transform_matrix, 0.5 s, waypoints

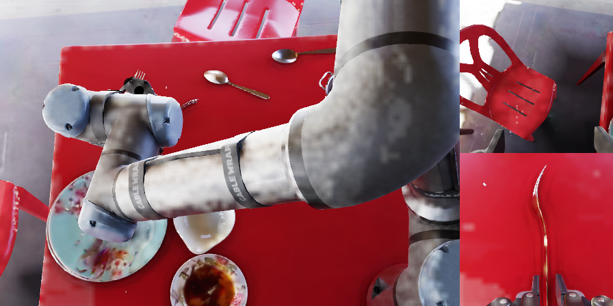R 484 -44 20, 21 -36 -91, -87 -50 0, 20. L 373 439 430, 47 -1 -88, 0 -100 1, 88. Camera 1 -5 875, 42 -19 -89, -35 -93 4
right matrix: 0.450 -0.868 0.211 0.484 -0.789 -0.497 -0.361 -0.044 0.418 -0.004 -0.908 0.020; gripper: 0.020
left matrix: 0.883 -0.001 0.470 0.373 0.002 -1.000 -0.006 0.439 0.470 0.006 -0.883 0.430; gripper: 0.088

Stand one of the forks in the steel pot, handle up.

right matrix: 0.449 -0.869 0.210 0.485 -0.790 -0.495 -0.361 -0.044 0.417 -0.005 -0.909 0.017; gripper: 0.000
